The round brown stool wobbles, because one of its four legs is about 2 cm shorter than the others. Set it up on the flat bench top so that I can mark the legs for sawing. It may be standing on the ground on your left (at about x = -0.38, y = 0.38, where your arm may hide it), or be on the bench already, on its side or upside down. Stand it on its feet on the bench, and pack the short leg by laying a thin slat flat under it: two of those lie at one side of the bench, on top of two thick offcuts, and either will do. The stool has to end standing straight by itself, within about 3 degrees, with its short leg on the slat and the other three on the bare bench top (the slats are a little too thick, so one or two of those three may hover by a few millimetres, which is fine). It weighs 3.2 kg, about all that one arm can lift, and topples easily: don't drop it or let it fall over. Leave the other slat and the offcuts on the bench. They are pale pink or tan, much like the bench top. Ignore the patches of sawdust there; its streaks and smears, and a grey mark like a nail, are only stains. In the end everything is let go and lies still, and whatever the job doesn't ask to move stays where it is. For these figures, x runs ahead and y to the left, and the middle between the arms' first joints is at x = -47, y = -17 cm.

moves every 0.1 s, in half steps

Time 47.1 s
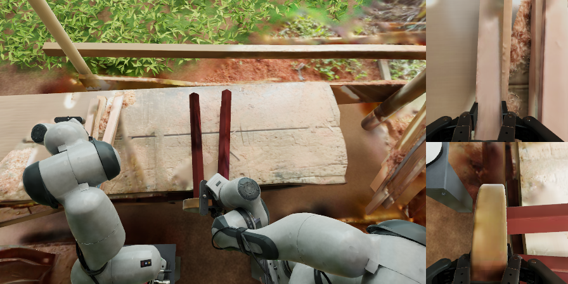C566 R498773295469595505499494600044e584635235 L345795376500594534600500502037e413660295

R502498498500500500460
R502498498500500500460
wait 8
R496490500500500502490
R490482503500500504490
R482472504503500506490
R477464507503500508490
R471456510503502510490
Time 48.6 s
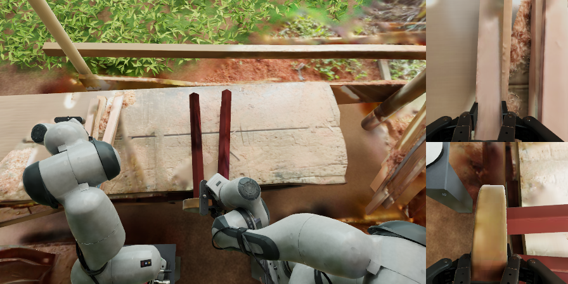C566 R498772294468595505498494600043e585635235 L345795376500594534600500502037e413660295

R467450512503502510490
R463448514503502510490
R461444515505502511490
R457440515505502511490
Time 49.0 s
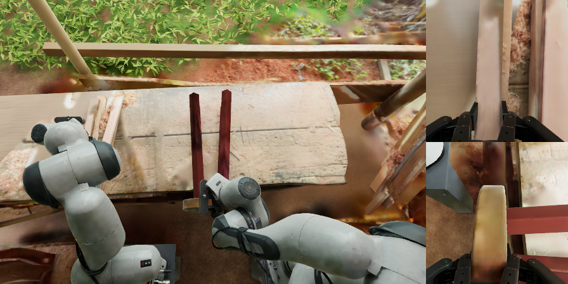C566 R498772294468595505498494600042e585635235 L345795376500594534600500502037e413660295

R456436517506502513490
R452432518506502513490
R450428520508502515490
R448424522508502515490
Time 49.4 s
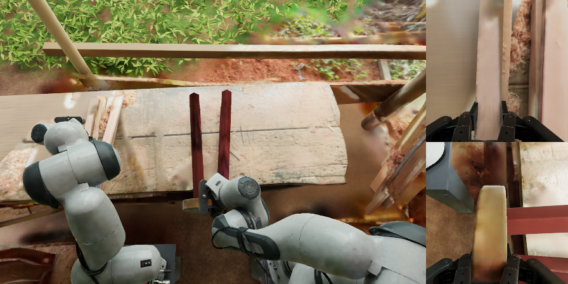C566 R498772294468595504498495600042e585635235 L345795376500594534600500502037e413660295

R445420525508502517490
R443416527510502517490
R441412529510502519490e526506465
R443406531508504517490
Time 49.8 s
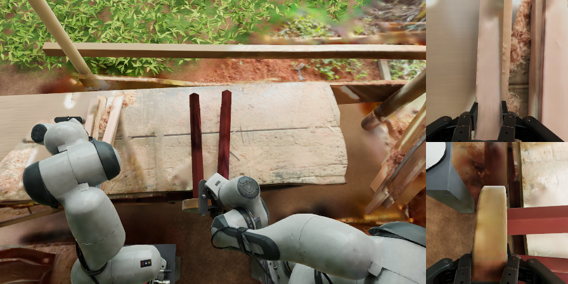C566 R498771294468595504498495600041e585635234 L345795376500594534600500502037e413660295

R445398533506504517490
R452390536504502516490
R456386537502502514490
R464382539499502512490
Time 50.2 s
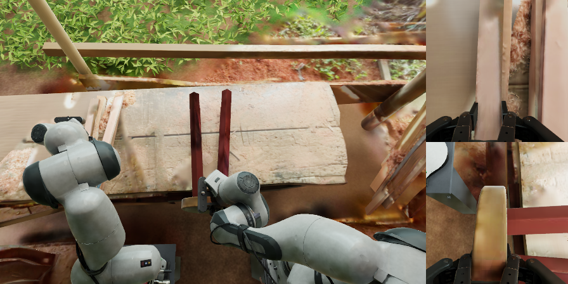C566 R497767295468595501498498600041e586635232 L345795376500594534600500502037e413660295

R471380540497502510490
R473374542497502508490
R473370544495504509490
R471360548493504509490
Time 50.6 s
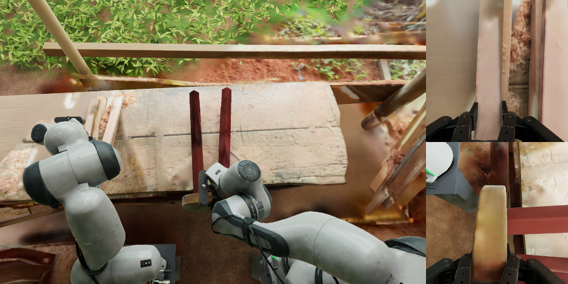C566 R499760297470595495497504600041e589636228 L345795376500594534600500502037e413660295

R470352552491506509490
R460342555489508509490
R451336558487512510490
R435328560485516510490
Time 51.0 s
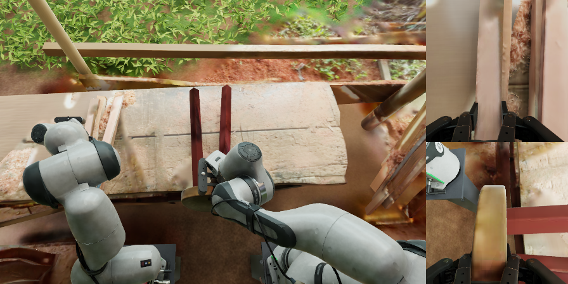C566 R498751300470595488498511599042e590636228 L345795376500594534600500502037e413660295

R425324565483518508490
R414324573481520508490
R407324582479522509490
R400328592479524509490
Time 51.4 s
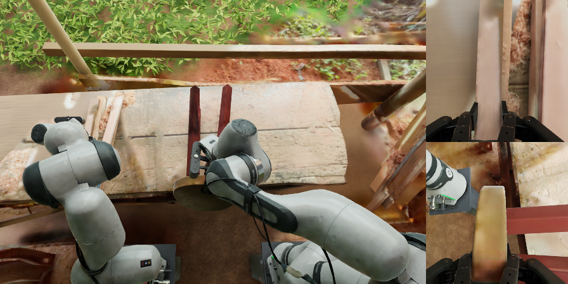C566 R492736304469593480504522597041e588635231 L345795376500594534600500502037e413660295

R500500500500500500490
R500500500500500500490
R493478513500506504460
R484460522501508506460
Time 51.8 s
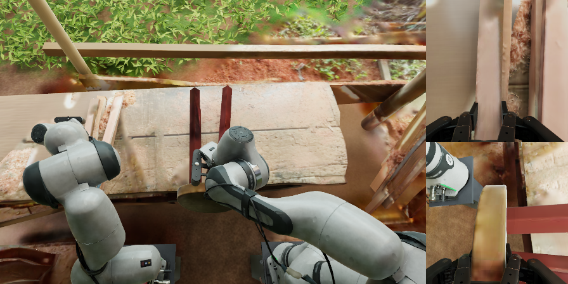C566 R495743300473594478501523597043e587635232 L345795376500594534600500502037e413660295

R483458524501508508460
R483458524501508508490
R481452526501508508490
R481448528499510506490
R479444531499510506490
R478438533499510506490
R476434535497510506490
R474430537497512506490
R471424542497512506490
R469420544497514506490
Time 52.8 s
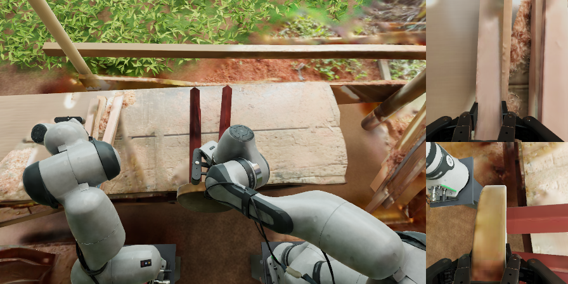C566 R495742301473593477501524597043e587635232 L345795376500594534600500502037e413660295

R465414546497514506490
R462412549497514506490
R460410551499516506490
R458408551498516504490
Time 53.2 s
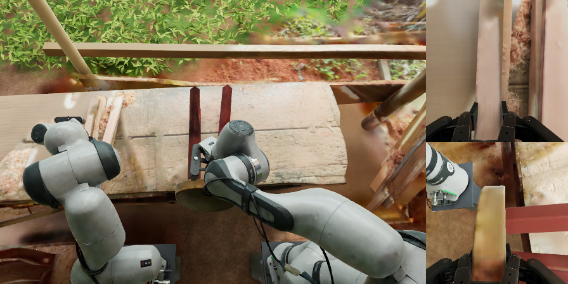C566 R493738303472593477504525597042e586635233 L345795376500594534600500502037e413660295

R458408553498516504490
R458408553498516504490
R458410553497516504490
R460410553497516504490
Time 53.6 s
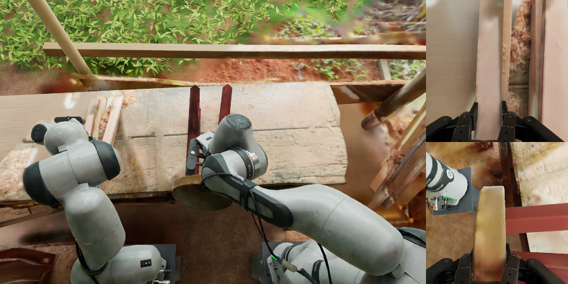C566 R491734305471593477506525597042e585635234 L345795376500594534600500502037e413660295

R458410555497516504490
R459408557497516504490
R459406557497516506490
R461406559495516507490
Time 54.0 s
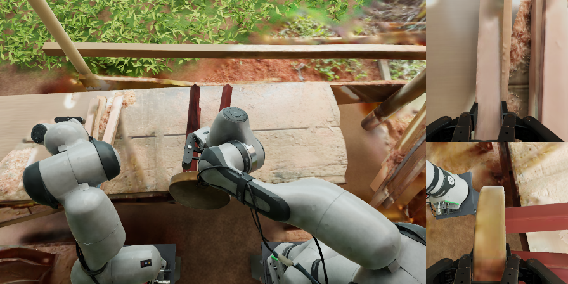C566 R488731307471593476509528596042e583635236 L345795376500594534600500502037e413660295

R461404559495516507490
R459404561495516507490
R457404562495516507490
R457404562495516507490
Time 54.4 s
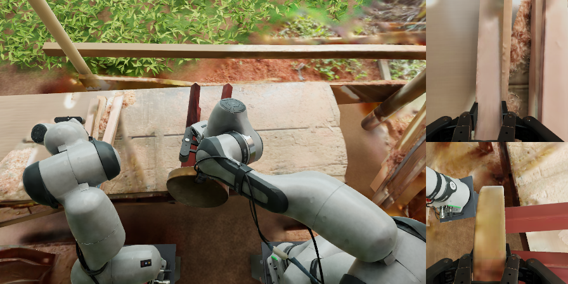C566 R486726310471592473511531594042e581635239 L345795376500594534600500502037e413660295

R457404562495516509490
R457404562493516509490
R455404562493516509490
R455402562493516509490
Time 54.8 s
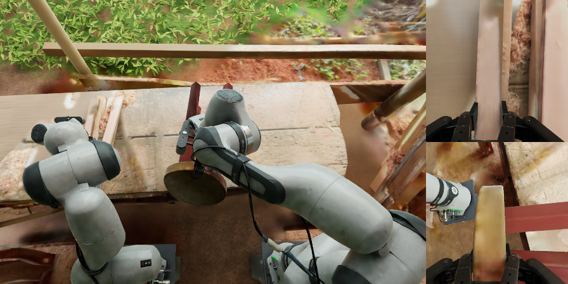C566 R484722313471591471513534593042e579635243 L345795376500594534600500502037e413660295

R453402562493518511490
R453404562493518511490
R453404560493518511490
R455404560493518511490
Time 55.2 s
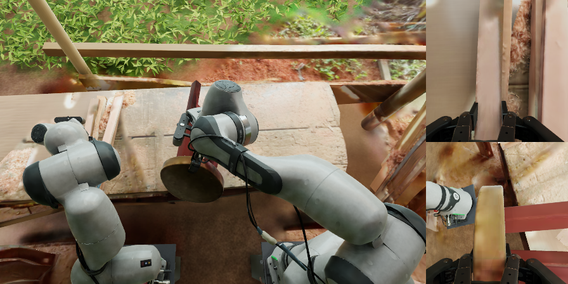C566 R482719317470590469516537591042e576635246 L345795376500594534600500502037e413660295

R455402560493516511490
R455402560493516511490
R455402560491516511490
R455402560491518511490
